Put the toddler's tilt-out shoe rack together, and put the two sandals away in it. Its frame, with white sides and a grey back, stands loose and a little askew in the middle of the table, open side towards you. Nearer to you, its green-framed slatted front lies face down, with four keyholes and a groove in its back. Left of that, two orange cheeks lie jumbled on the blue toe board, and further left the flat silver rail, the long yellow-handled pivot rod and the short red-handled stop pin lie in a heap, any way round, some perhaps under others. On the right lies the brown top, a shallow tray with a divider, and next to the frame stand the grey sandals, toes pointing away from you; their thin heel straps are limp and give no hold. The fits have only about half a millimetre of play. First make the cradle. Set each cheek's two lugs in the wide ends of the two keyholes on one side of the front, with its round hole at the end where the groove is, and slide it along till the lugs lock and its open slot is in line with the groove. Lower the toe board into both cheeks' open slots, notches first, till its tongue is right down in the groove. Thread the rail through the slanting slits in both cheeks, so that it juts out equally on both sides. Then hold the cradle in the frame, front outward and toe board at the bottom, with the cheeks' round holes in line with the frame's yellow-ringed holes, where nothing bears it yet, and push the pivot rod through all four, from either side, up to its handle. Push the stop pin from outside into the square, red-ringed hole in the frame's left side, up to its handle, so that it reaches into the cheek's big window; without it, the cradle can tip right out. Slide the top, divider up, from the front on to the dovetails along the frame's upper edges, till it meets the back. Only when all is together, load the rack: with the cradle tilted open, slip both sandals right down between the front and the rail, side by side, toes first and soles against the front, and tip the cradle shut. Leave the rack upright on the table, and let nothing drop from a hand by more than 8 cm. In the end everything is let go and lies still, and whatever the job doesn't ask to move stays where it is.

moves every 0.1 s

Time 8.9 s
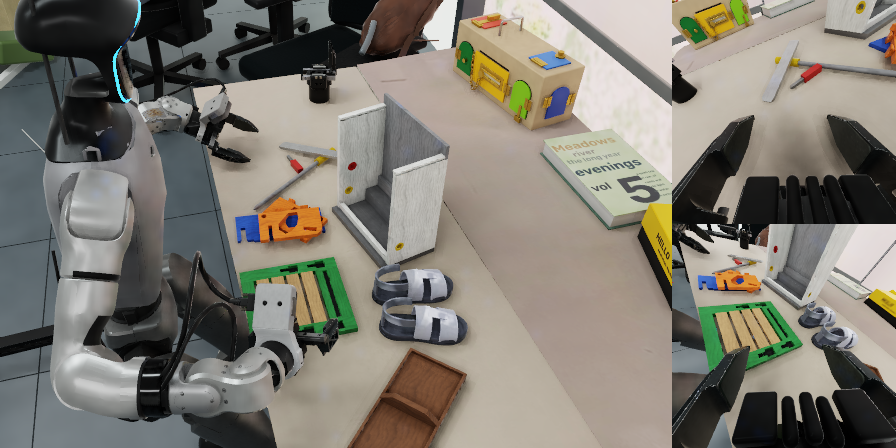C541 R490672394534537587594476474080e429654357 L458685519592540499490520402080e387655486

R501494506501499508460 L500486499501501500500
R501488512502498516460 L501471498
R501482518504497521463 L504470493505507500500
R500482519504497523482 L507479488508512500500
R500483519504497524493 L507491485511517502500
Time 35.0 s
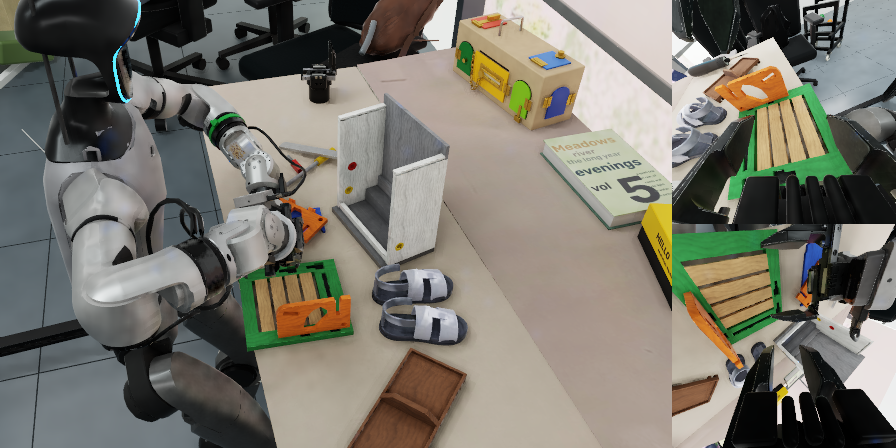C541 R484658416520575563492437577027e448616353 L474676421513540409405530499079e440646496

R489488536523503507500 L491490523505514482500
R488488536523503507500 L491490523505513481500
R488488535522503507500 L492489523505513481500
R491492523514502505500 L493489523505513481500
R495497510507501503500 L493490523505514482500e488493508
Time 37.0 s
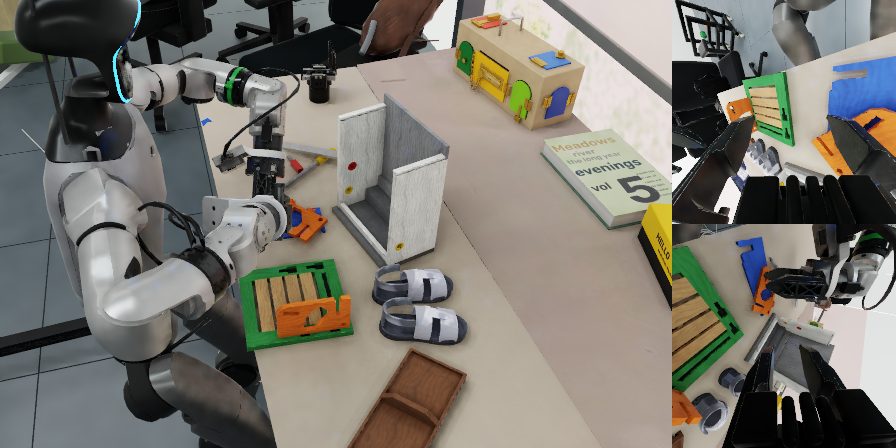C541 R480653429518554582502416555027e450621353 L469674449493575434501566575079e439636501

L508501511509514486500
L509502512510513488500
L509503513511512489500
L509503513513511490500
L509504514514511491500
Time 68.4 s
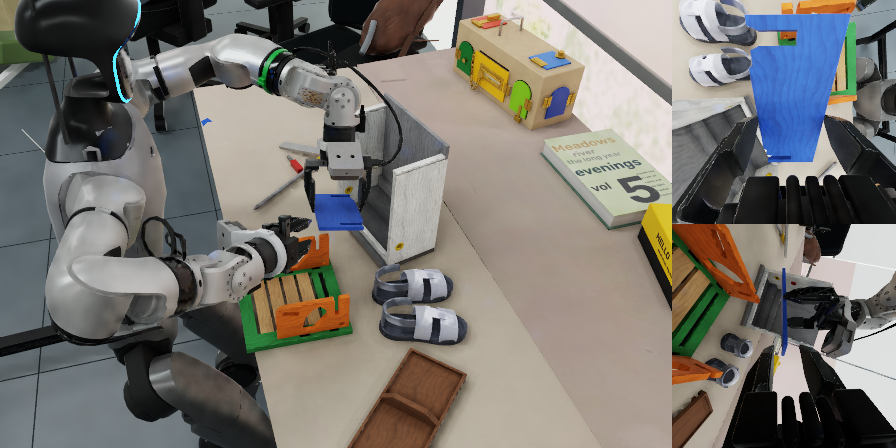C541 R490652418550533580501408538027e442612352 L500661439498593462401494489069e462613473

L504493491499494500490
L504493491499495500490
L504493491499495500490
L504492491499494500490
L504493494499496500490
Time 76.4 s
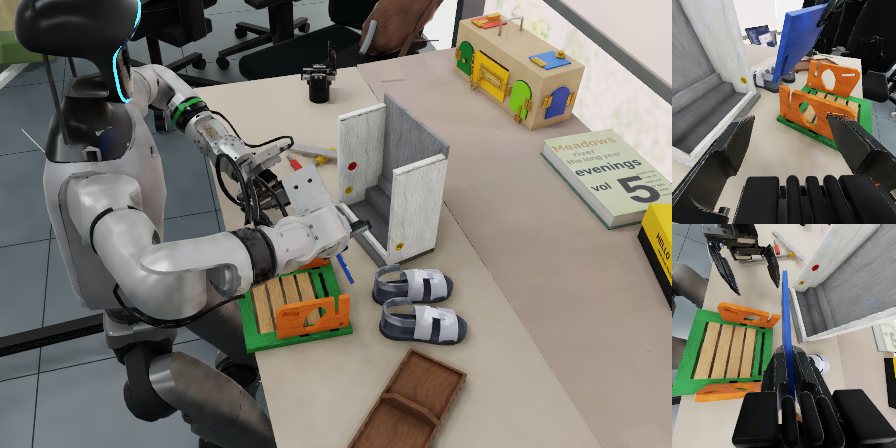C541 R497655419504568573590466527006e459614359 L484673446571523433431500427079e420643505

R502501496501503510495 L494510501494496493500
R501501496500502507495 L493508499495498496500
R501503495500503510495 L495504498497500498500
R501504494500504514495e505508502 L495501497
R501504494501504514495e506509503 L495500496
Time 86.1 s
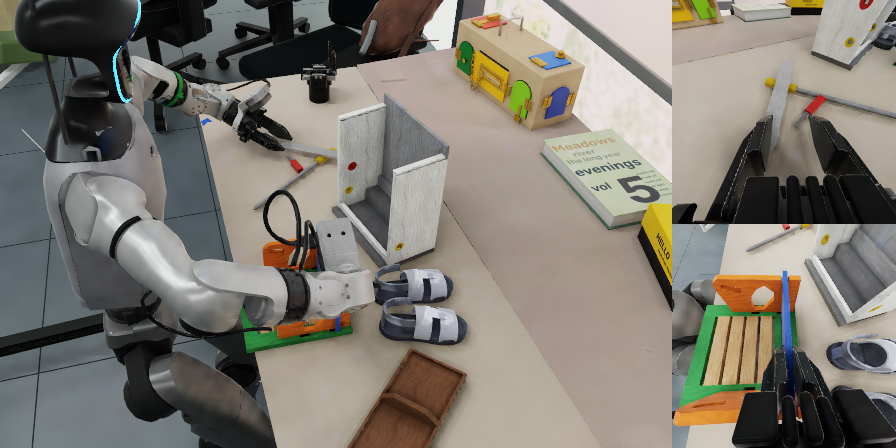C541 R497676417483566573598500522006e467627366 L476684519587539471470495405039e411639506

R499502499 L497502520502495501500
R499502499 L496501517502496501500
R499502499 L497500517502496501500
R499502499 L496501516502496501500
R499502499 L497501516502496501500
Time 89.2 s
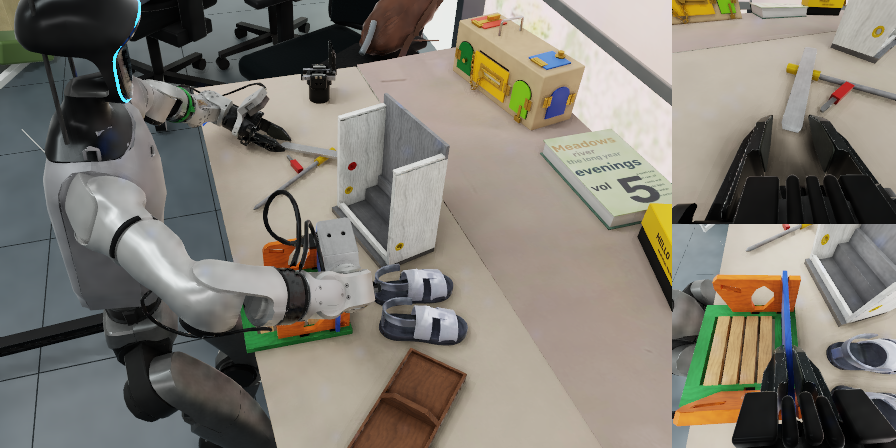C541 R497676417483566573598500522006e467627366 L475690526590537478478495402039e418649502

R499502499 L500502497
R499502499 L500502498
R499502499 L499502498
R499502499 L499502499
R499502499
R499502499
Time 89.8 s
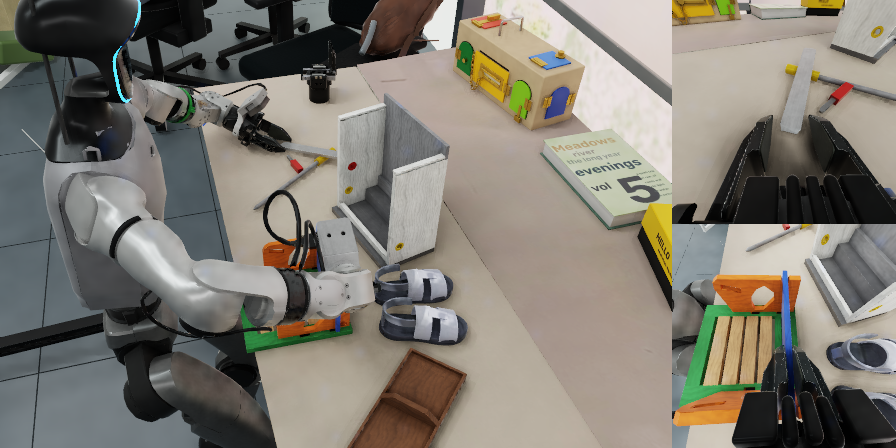C541 R497676417483566573598500522006e467627366 L475690526591536478478496403039e418649502

R499502499 L499502500
R499502499
R499502499
R499502499
R499502499 L499501500499500500461
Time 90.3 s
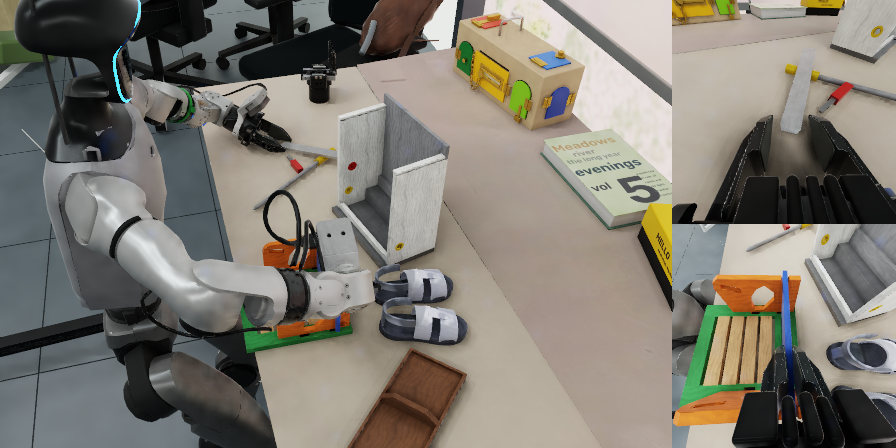C541 R497676417483566573598500522006e467627366 L475690526590536478478496403032e418649502

R499502499 L499501500499500500461
R499502499 L499501499500500500475
R499502499 L500500499500500500476
R499502499 L500500499500500500476
R499502499 L499489498
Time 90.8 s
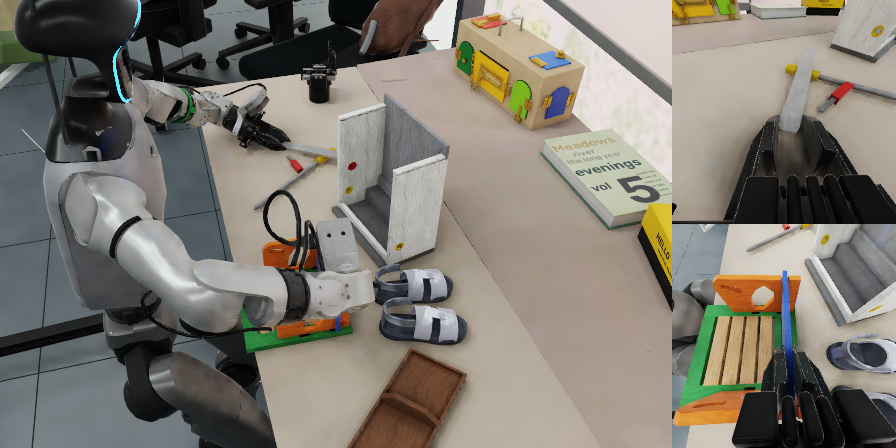C541 R497676417483566573598500522006e467627366 L474690526590537478478495403025e417648503

R499502499 L499478496500502501490
R499502499 L501476480499509501490
R499502499 L506476468499513500490
R499502499 L504481461499516501490
R499502499 L502484459500518502490
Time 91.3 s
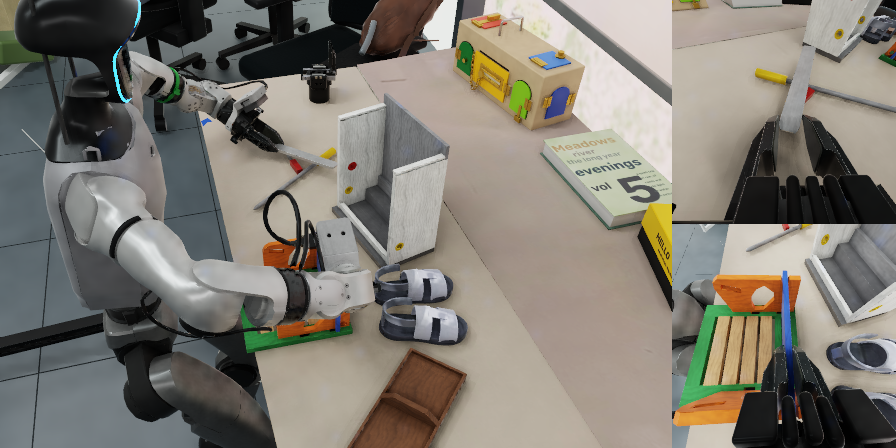C541 R497676417483566573598500522006e467627366 L472685515582544463463490408025e410637507

R499502499 L503487472500513500490
R499502499 L502488472501513501490
R499502499 L501487469501515502490
R499502499 L502488474501512501490
R499502499 L501488472501513501490
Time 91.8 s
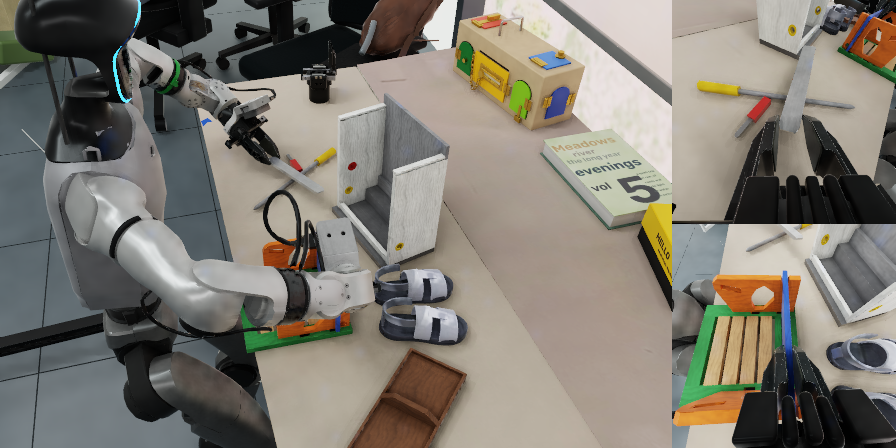C541 R497676417483566573598500522006e467627366 L470683502570548447446486417025e410631508

R499502499 L501487468501515502490
R499502499 L502487474501512500490
R499502499 L501489472500513501490
R499502499 L500488468500515502490
R499502499 L501488474501512501490
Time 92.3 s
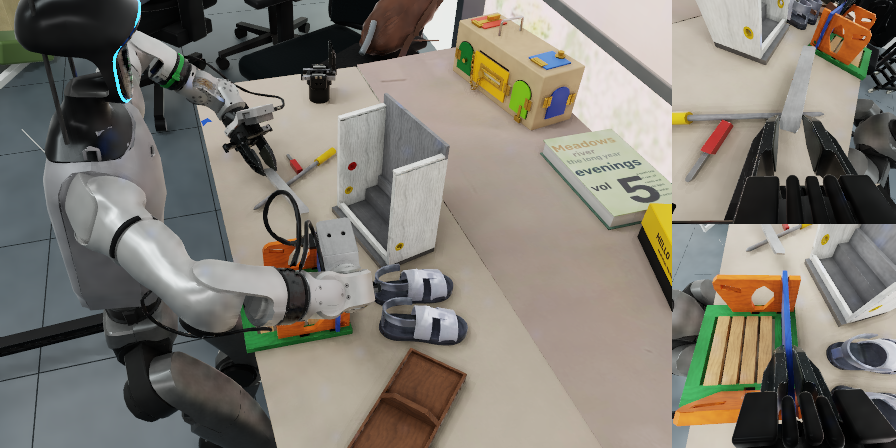C541 R497676417483566573598500522006e467627366 L468680488553552433431481430025e411628508

R499502499 L500490475501512501490
R499502499 L501489475501512500490
R499502499 L501488473500513500490
R499502499 L501491482500508499490
R499502499 L502491485500507499490
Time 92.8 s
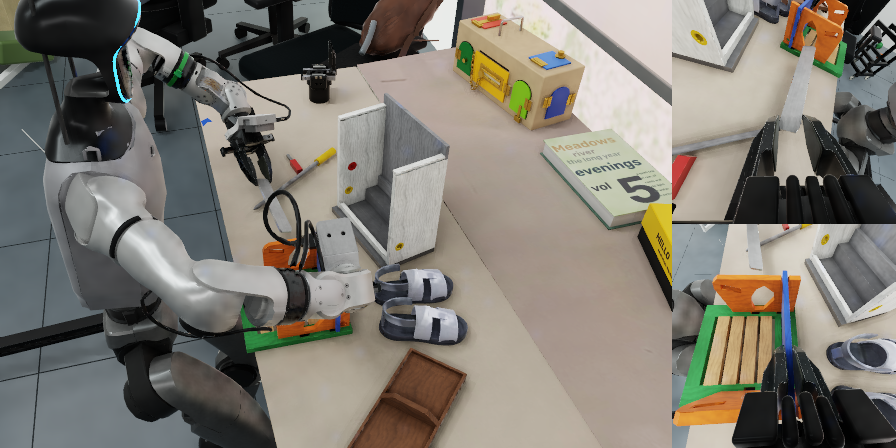C541 R497676417483566573598500522006e467627366 L467679479539555426423477441025e413626508

R499502499 L503491486500506499490
R499502499 L504490485500507498490
R499502499 L503491487499506498490
R499502499 L504491488499505498490
R499502499 L504492489499505498490
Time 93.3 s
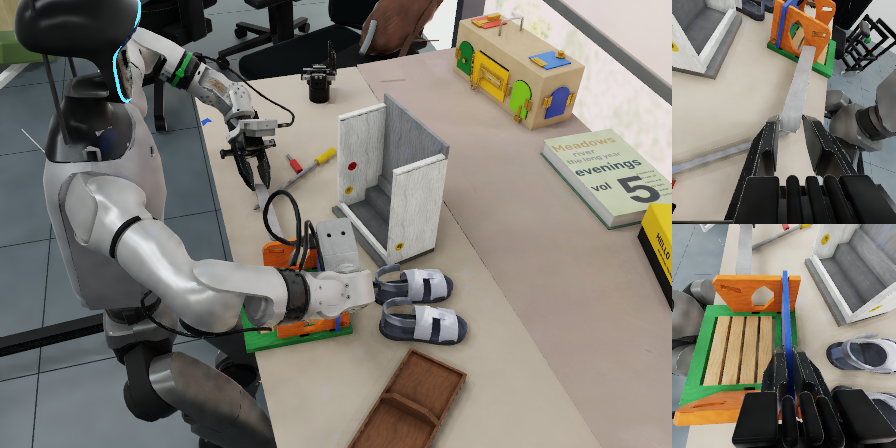C541 R497676417483566573598500522006e467627366 L466678474532556424419474447025e414627508

R499502499 L504491489500505497490
R499502499 L504491490500505497490
R499502499 L504491492500504497490
R499502499 L505492495499502496490
R499502499 L505492497499501496490
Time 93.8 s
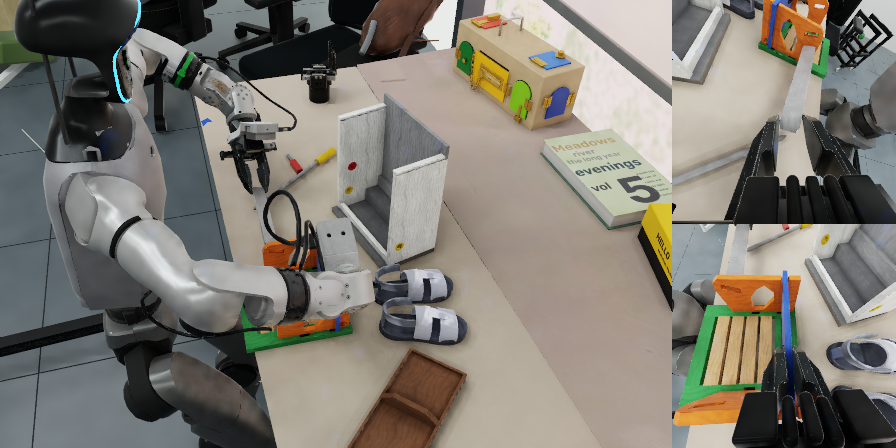C541 R497676417483566573598500522006e467627366 L465678471528556422417473451025e415627508

R499502499 L506492497499501496490
R499502499 L506492497500501495490
R499502499 L506492498500501495490
R499502499 L505493499500501496490
R499502499 L504495500
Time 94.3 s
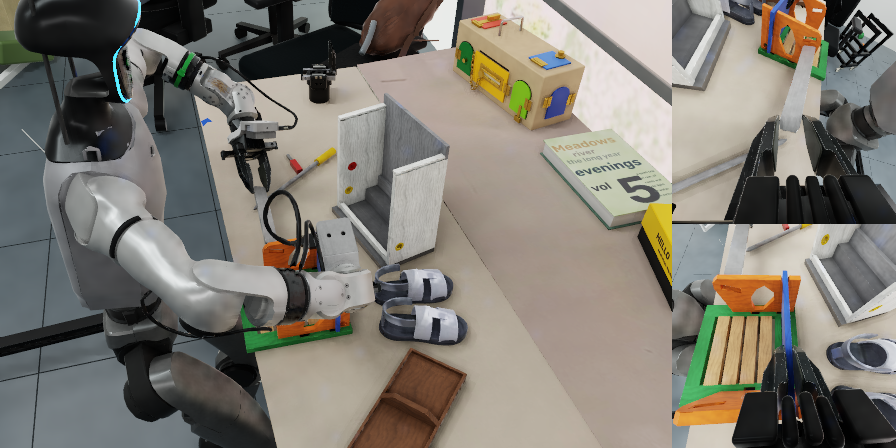C541 R497676417483566573598500522006e467627366 L466677470528556422416475452025e415627508

R499502499 L503497500
R499502499
R499502499
R499502499
R499502499
R499502499 L501499497500500499490
R499502499 L503498495501500498490
R499502499 L504498493
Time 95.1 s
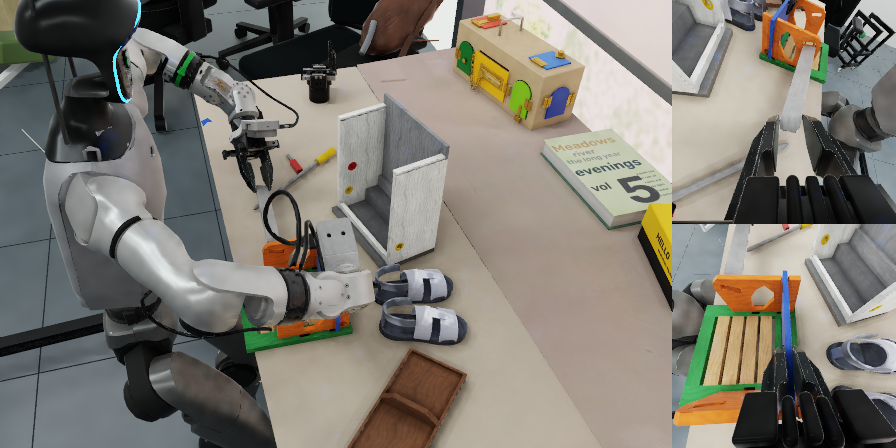C541 R497676417483566573598500522006e467627366 L467676469529555422415477452025e415627508

R499502499 L503499494
R499502499 L501500494
R499502499 L501501493
R499502499 L501501492
R499502499 L501501494
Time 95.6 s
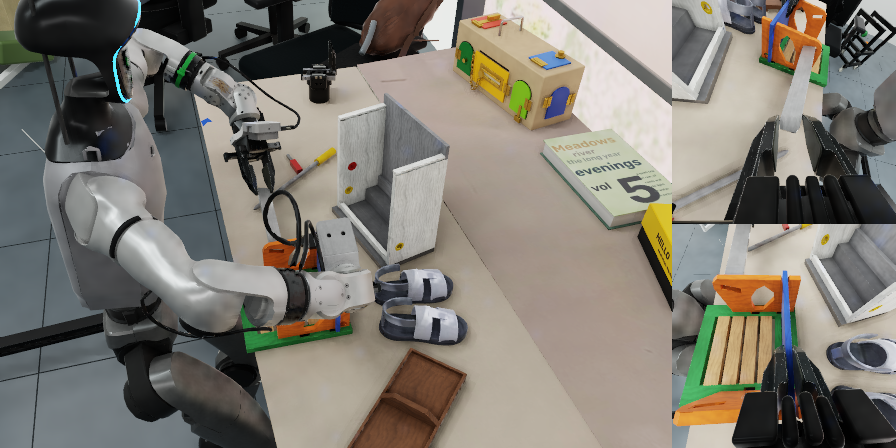C541 R497676417483566573598500522006e467627366 L468675467530555422415478452025e416627508

R499502499 L500501497
R499502499
R499502499
R499502499
R499502499
R499502499
R499502499
R499502499 L501500496501501499490
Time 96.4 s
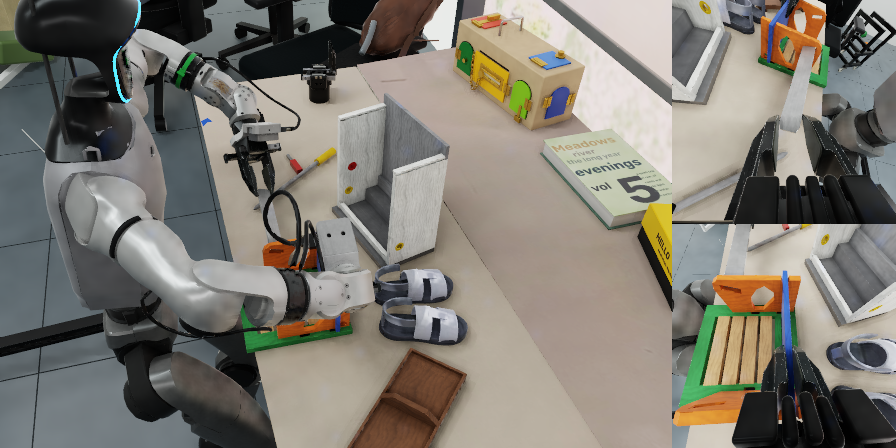C541 R497676417483566573598500522006e467627365 L468675466530555422415478452025e416628508

R499502499 L502500493502501498490
R499502499 L504500482
R499502499 L506500474
R499502500 L507500470
R497502503 L506499468
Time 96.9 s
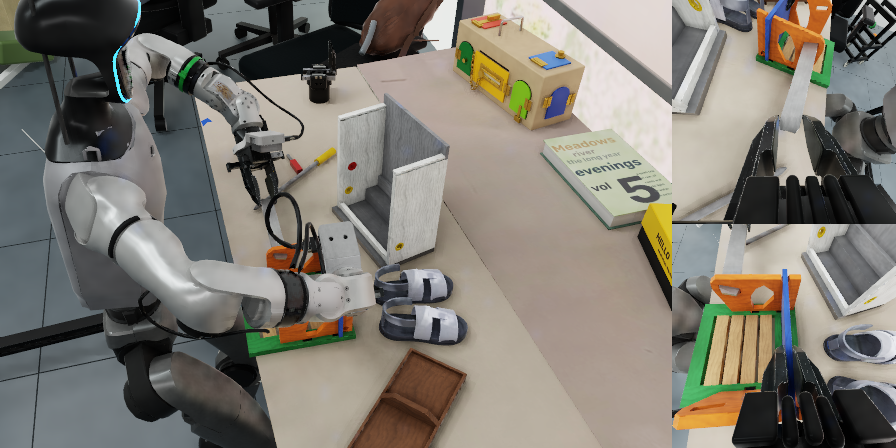C541 R498676415486568572598500520006e466626365 L471676459530559425415481451025e419630508

R496501506 L505496469496501498490
R495501506 L503498479
R495502504 L502500486
R496502504 L501499487
R496501504 L501499489
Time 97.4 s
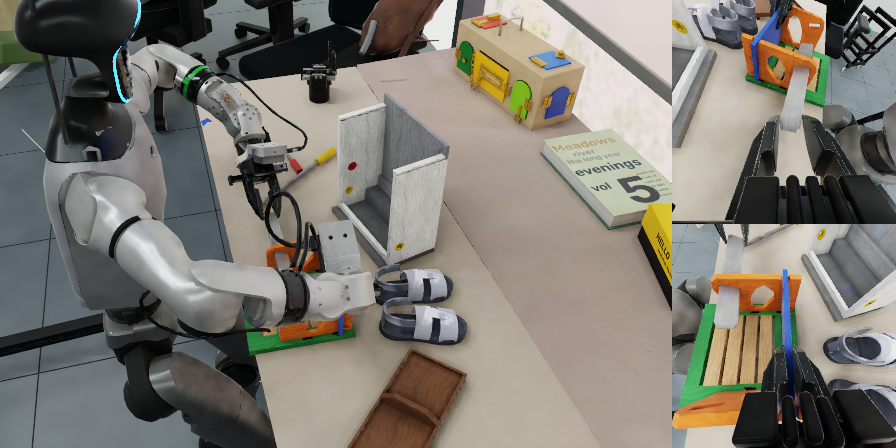C541 R498676415486568572598499520006e467627365 L472676451530556423414481452024e423634507

R496501504 L501499490
R496502504 L501500490
R496502504 L500499492
R496501504 L499499495
R495501504 L499499497
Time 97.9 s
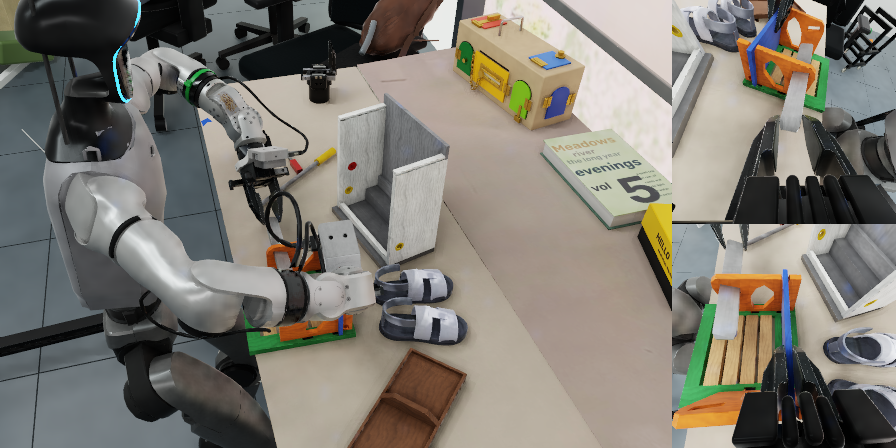C541 R498676415485568572598499520006e467627365 L473676448531557423415481452024e425635507

R495502504 L499499498499501501514
R495502504 L499499498499501501505
R496501504
R495502503
R496502503
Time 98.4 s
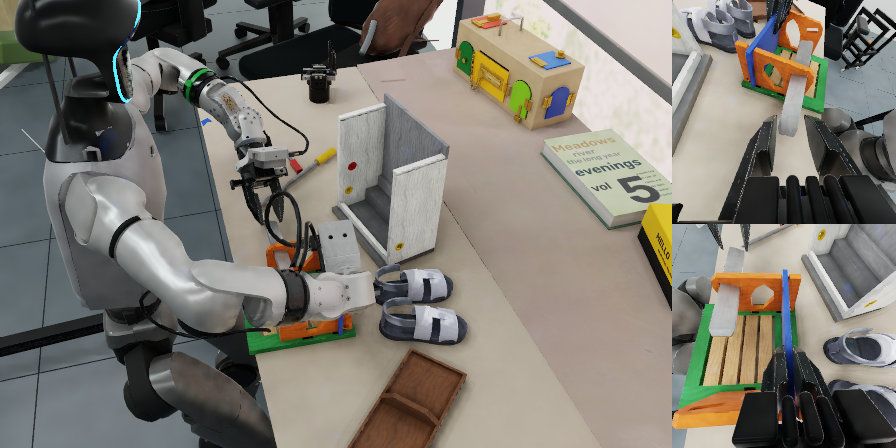C541 R498676416485568572598499520006e467627365 L473675448530556423414480452029e425635507

R496501503
R496502503
R496502503 L499501500497507501500
R496502503 L499502500494514501500
R496501504 L501502502492518500500
R496501503 L501503503492520500500
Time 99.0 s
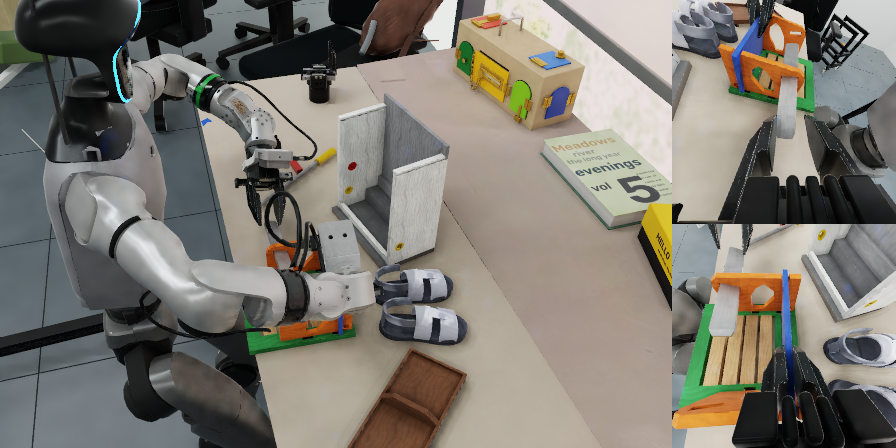C541 R498676416485568572598499520006e467627365 L472675447515549414408474470029e428637505

R496502503 L501502504495513500500
R496501503 L500502504499505500500
R496502503 L499501503501501499471
R496502503 L500500502501501499471
R496502503 L499501501501501499485
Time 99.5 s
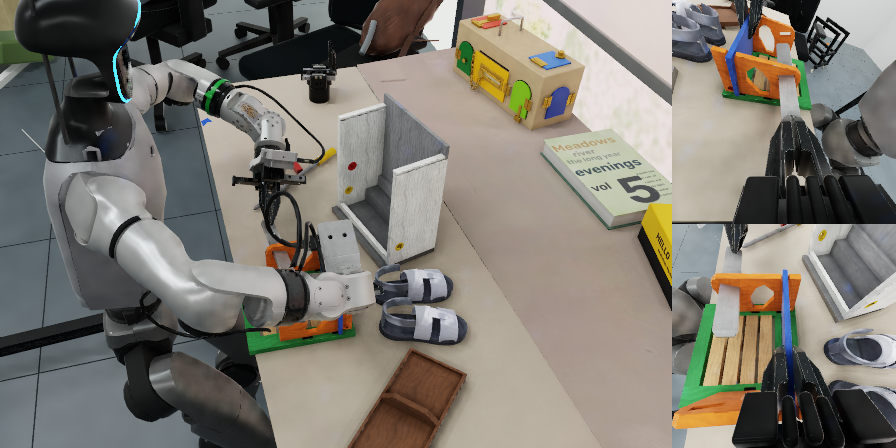C541 R498676416485567572598499521006e467627365 L472676447507546412406472478000e430639504

R496501503
R496501503
R496502503
R496502503
R496502503
R496502503
R496502503
R496501503
R496502503
R496502503
R496501503
R496502503 L500500500500500500534
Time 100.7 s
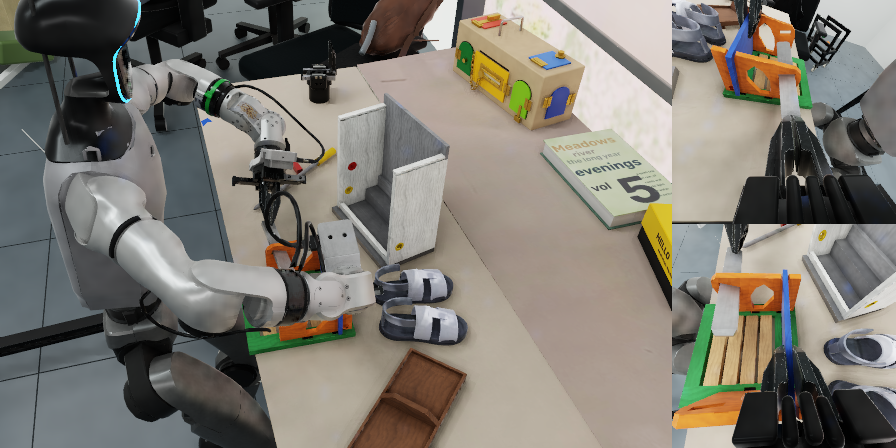C541 R498676416485567572598499521006e467627365 L472676447508547412406474478000e430639504

R496502503 L500500500500500500534
R496502503 L500500500500500500524
R496502503 L500500500500500500506
R496502503
R496502503
R496502503
R496502503 L499502501498497500500
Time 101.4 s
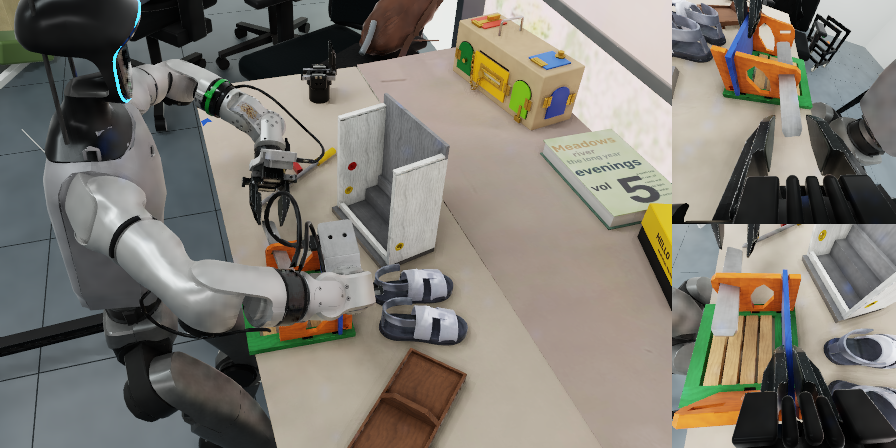C541 R498676416485567572598499521006e467627365 L472676448508547412406473477033e430639504

R496501503 L498504503495495500500
R496502503 L498503503494494500500
R496502503 L500502503493493499500
R496501503 L501500502495495499500
R496502503 L502498501497497499500
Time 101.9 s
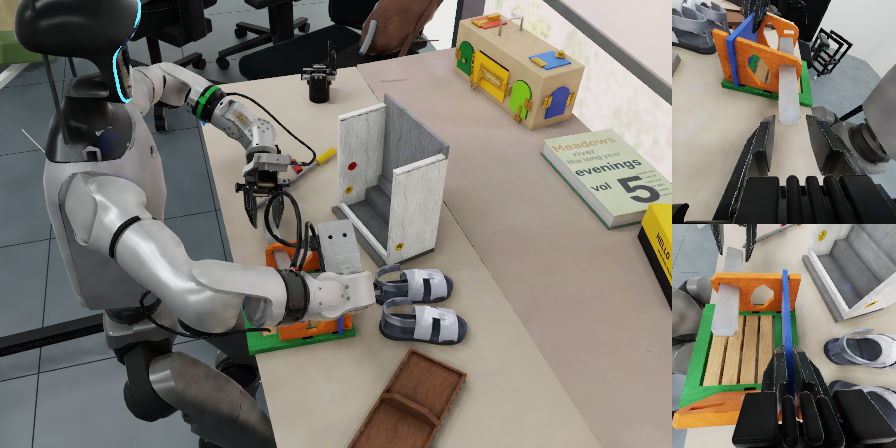C541 R498676416485567572598499521006e467627365 L471679449514541410408472472033e426641505

R496502503 L503497500499499499466
R496502503 L502498500499499500466
R496502503 L502498499499499500479
R496502503 L502498499499499500479
R496502503 L501498500499500500479
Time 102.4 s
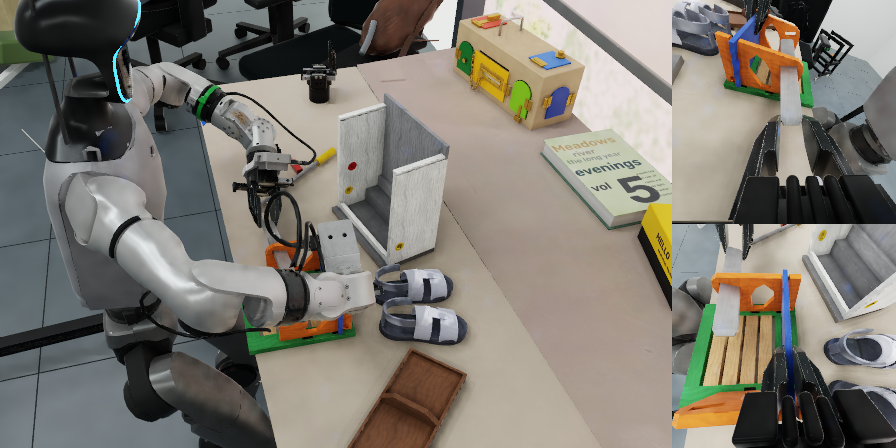C541 R498676416485567572598499521006e467627365 L471679449515541410408472472022e426641505

R496502503 L501498500
R496502503 L501498500
R496502503 L501498499
R496502503 L501499499
R496501503
R496502503
R496502503
R496501503
R496502503 L502498501502503500490
R496502503 L504497502505506500490
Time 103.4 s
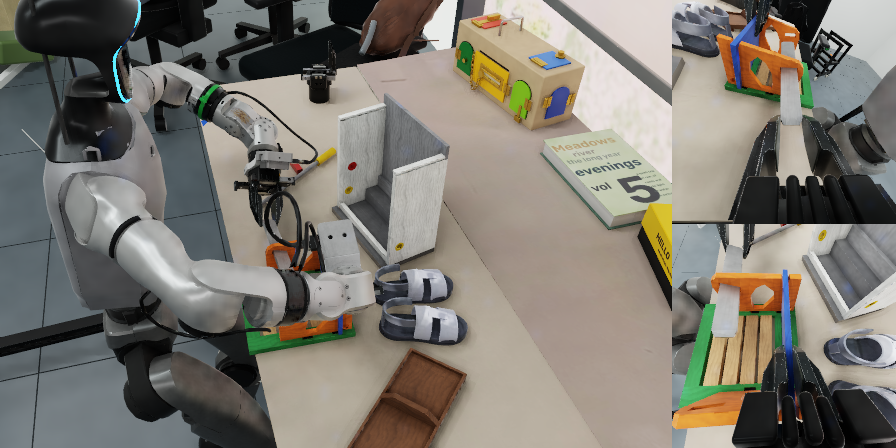C541 R498676416485567572598499521006e467627365 L472678449513541410408472473022e427641504

R496502503 L504497503508508501490
R496502503 L502500503509508502490
R496501503 L501503501507505502490
R496502503 L500505497504502502490
R496502503 L499505497
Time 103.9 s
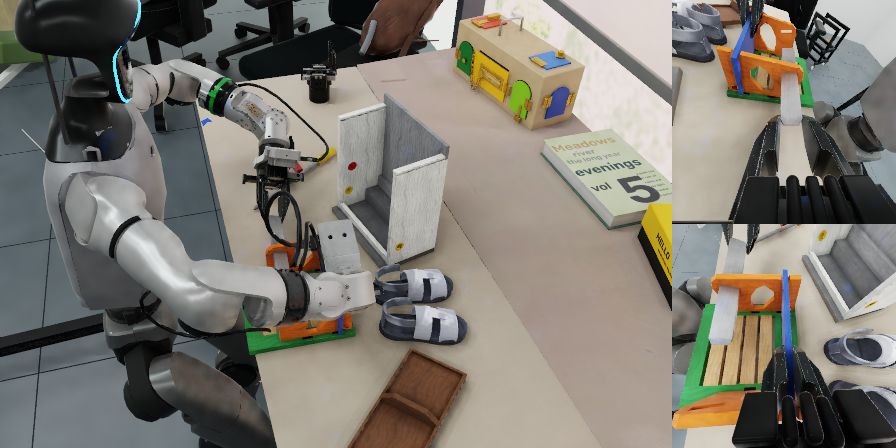C541 R498676416485567572598499521006e467627365 L474676449506547412406474479022e431639504

R496501503 L499505496
R496502503 L499505495
R496502503 L499505494
R496501503 L499504495
R496502503 L499504494
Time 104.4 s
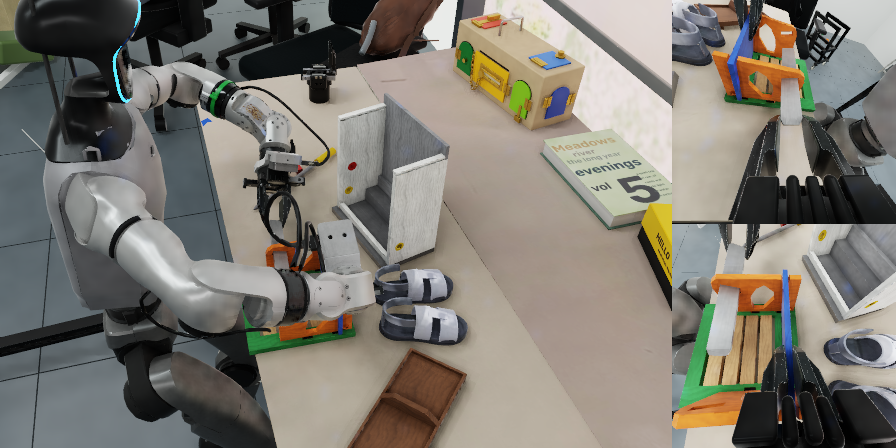C541 R498676416485567572598499521006e467627365 L474676445506548412406474479022e433640503

R496502503 L499504494
R496502503 L499504494
R496502503 L500504494
R496502503 L500504494
R496502503 L500504494
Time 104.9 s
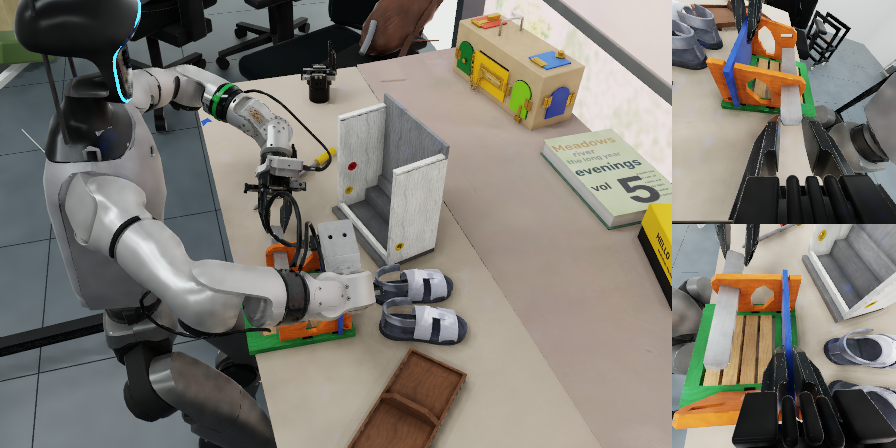C541 R498676416485567572598499521006e467627365 L475676442506548412406473479022e435641502

R496502503 L500504494
R496501503 L500504494
R496502503 L500503494
R496502503 L500503494
R496502503 L500503494
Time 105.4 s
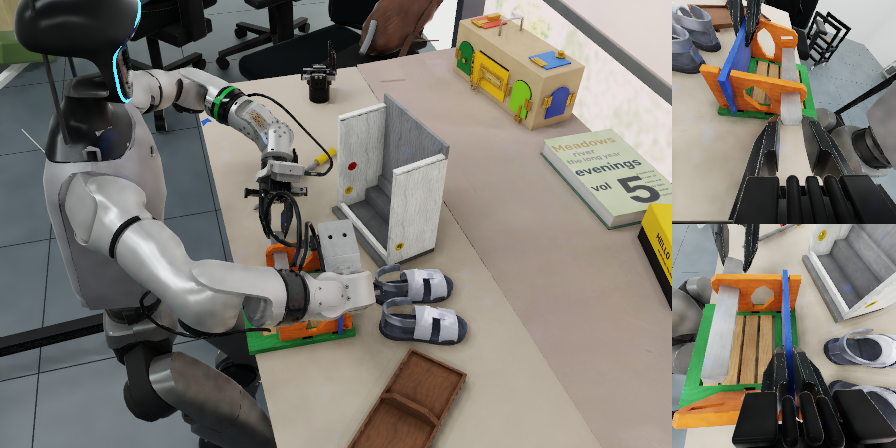C541 R498676416485567572598499521006e467627365 L476676439506548413406473479022e436641501

R496502503 L501503493
R496501503 L501503493
R496502503 L501503494
R496502503 L500502497
R496502503 L499502499
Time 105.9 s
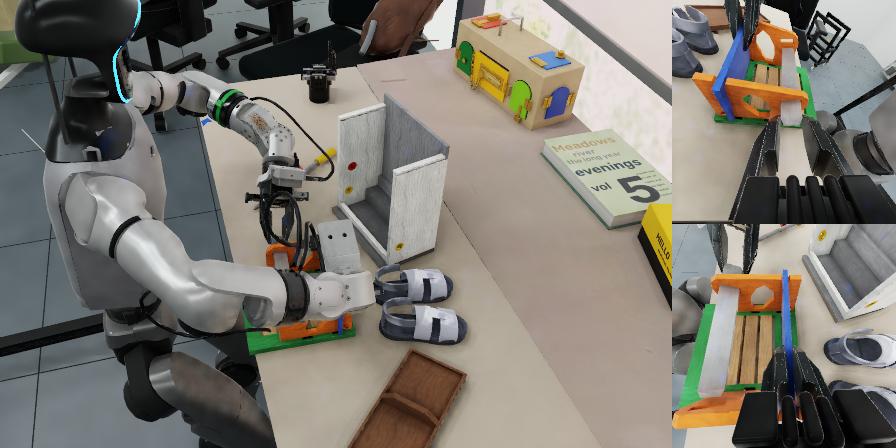C541 R498676416485567572598499521006e467627365 L476676436505548413406473479022e438642500

R496502503 L499502500
R496502503 L499502501
R496502503 L499502501
R496501503 L499502501
R496501503 L499502501
R496502503 L499502501
R496502503 L499502501
R496501503 L500502501
R496502503 L500502501
R496502503 L500502501
R496502503
R496502503
R496502503 L500502500498499500490
R496501503 L500502500495498499490
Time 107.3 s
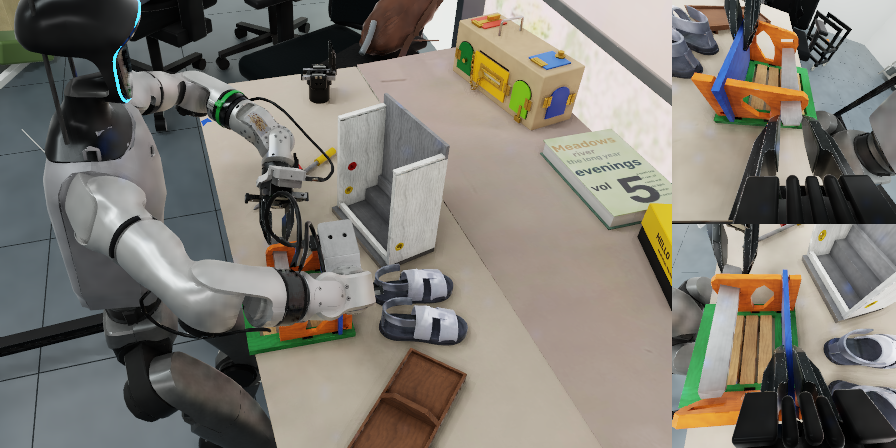C541 R498676416485567572598499521006e467627365 L476677436506547412406473479022e438642500

R496501503 L500502499494497499490
R496502503 L500502499494497499490
R496502503 L499501499496498499490
R496502503
R496501503
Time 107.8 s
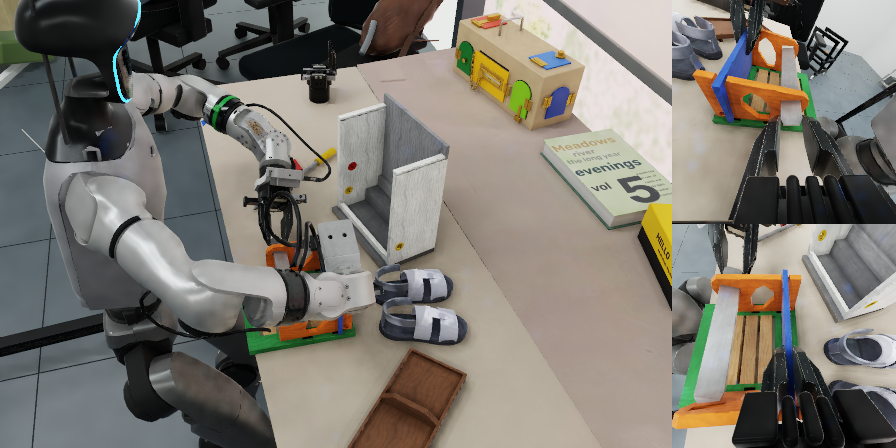C541 R498676416485567572598499521006e467627365 L476677436509541409406473478022e435644500

R496501503
R496502503
R496502503
R496501503
R496502503
R496502503 L500500498
R496501503 L501500496
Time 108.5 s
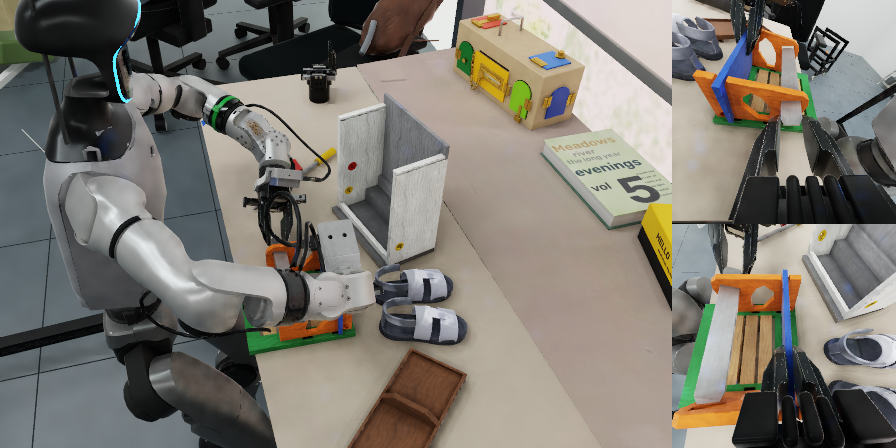C541 R498676416485567572598499521006e467627365 L476677436510541409406473478022e435645500

R496502503 L501500495
R496502503 L501500494
R496502503 L501500494
R496502503 L501500494
R496502503 L501500496
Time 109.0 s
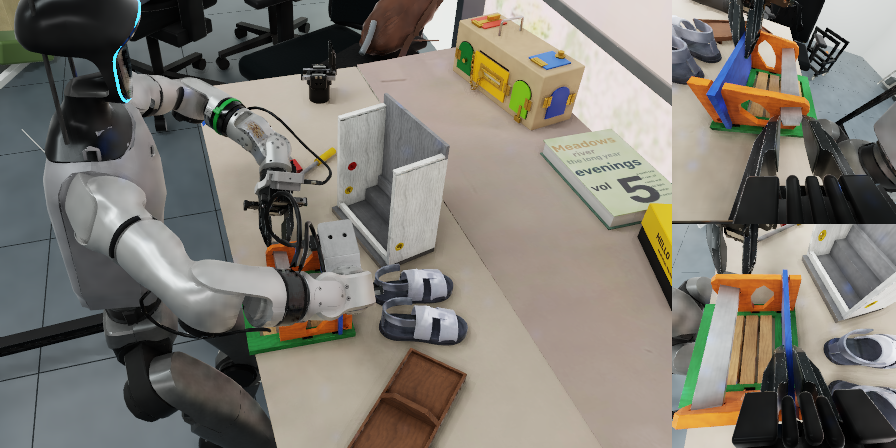C541 R498676416485567572598499521006e467627365 L476677434510541409406473478022e436645499

R496502503 L500500498
R496501503
R496502503
R496502503
R496501503
R496501503
R496502503
R496502503 L500501499500500501514
R496501503 L500501499500500501507
R496502503
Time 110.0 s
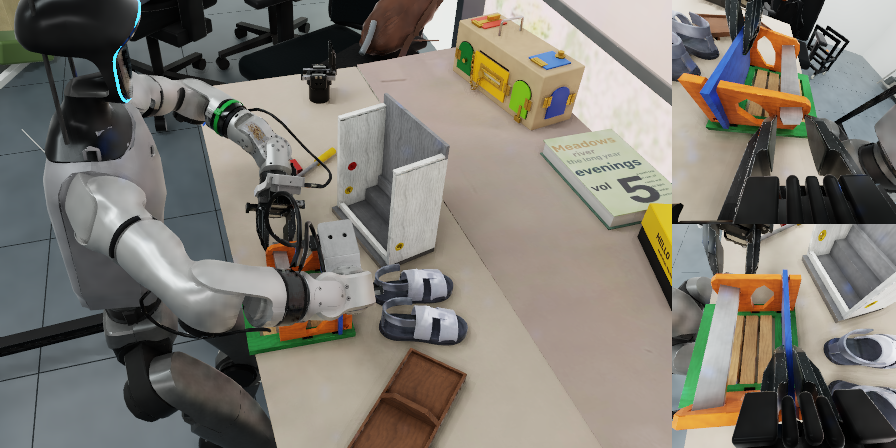C541 R498676416485567572598499521006e467627365 L476678433509542410407472477029e437645498

R496502503 L502498501
R496502503 L501497501
R496502503 L501497500
R496502503 L500498506505501499500
R496501503 L498498510510503500500
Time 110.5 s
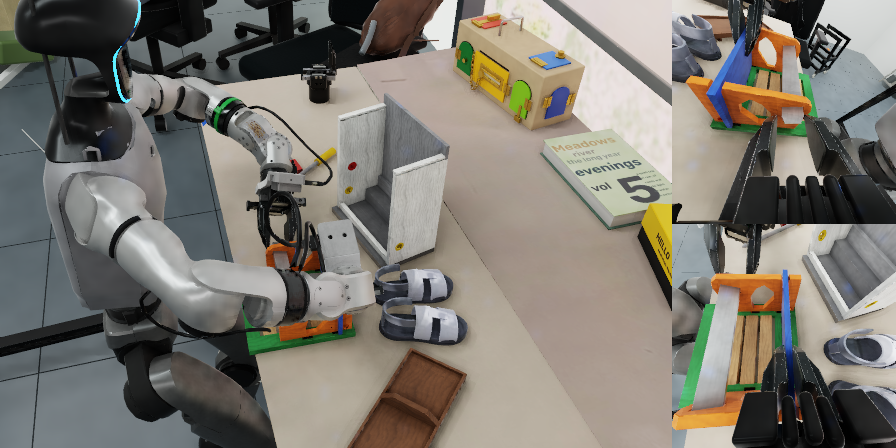C541 R498676416485567572598499521006e467627365 L477677434509545411406474477029e437644499

R496502503 L496500514513504502500
R496502503 L494503514513504503500
R496502503 L495504510509503503500
R496502503 L496503505505502502500
R496502503 L497503502
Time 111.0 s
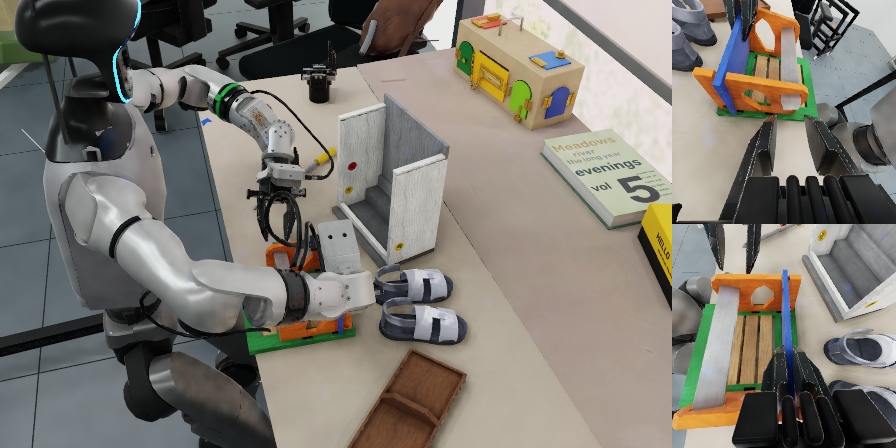C541 R498676416485567572598499521006e467627365 L475677438504556417406475478029e439640500

R496502503 L498502502502500501481
R496502503 L499502502501500501481
R496502503 L500501502501500501490
R496502503
R496501503
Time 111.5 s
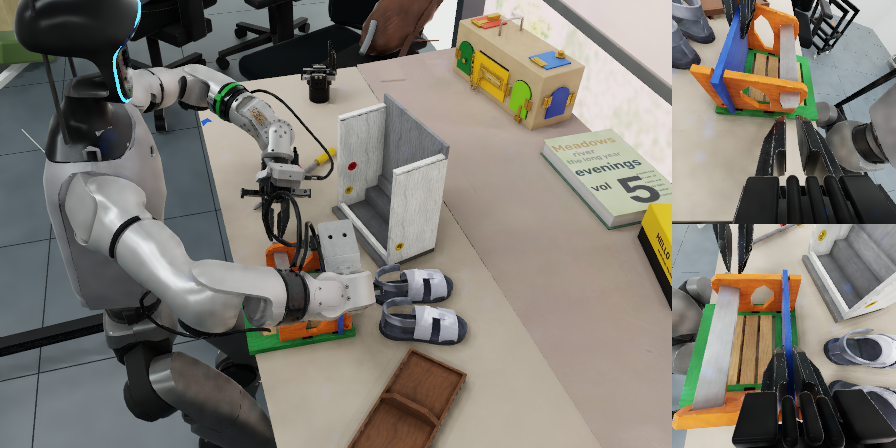C541 R498676416485567572598499521006e467627365 L475677438503556417406474479010e439639500

R496501503
R496502503
R496502503 L501500497
R496501503 L501500494
R496502503 L501500494
R496502503 L501501494
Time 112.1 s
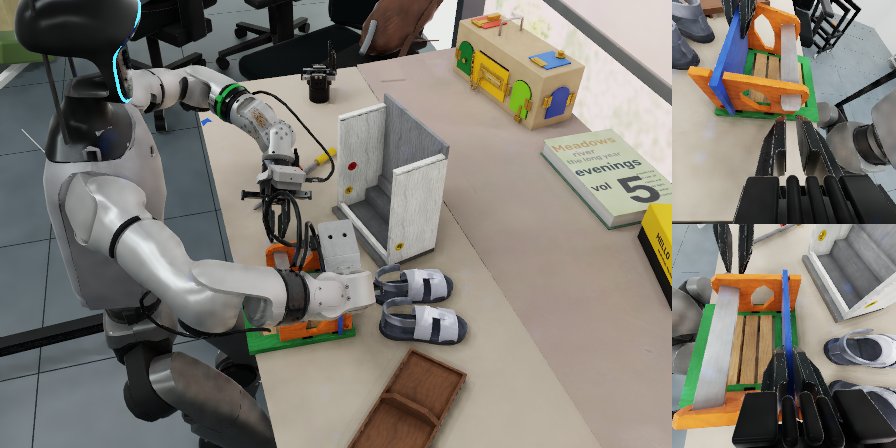C541 R498676416485567572598499521006e467627365 L476677437503557418406474478010e440640499

R496501503 L502500492
R496502503 L501500494
R496502503 L501500495
R496502503 L501500495
R496502503 L501499495
